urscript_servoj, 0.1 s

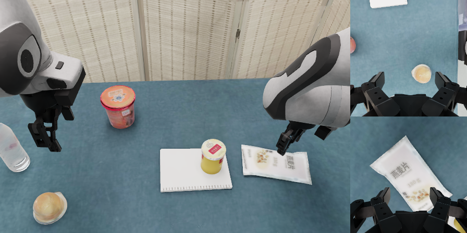R joints 26 2 -33 -151 4 153 81, 428 -302 104, 1 1 -100, -70 72 0, 67. L joints 1 -41 5 -160 1 119 52, 317 278 268, -1 -5 -100, -100 3 0, 85. Camera -88 13 767, 68 2 -73, 3 -100 0
servoj([0.4506, 0.0426, -0.5680, -2.6345, 0.0777, 2.6702, 1.4061]) # right
rq_move(54) # right
servoj([0.0244, -0.7072, 0.0847, -2.7953, 0.0107, 2.0814, 0.9073]) # left
rq_move(0) # left

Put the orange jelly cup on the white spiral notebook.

servoj([0.4346, 0.0052, -0.5972, -2.6125, 0.0035, 2.6109, 1.4264]) # right
rq_move(0) # right
servoj([0.0284, -0.6925, 0.1083, -2.8101, 0.0223, 2.1019, 0.9502]) # left
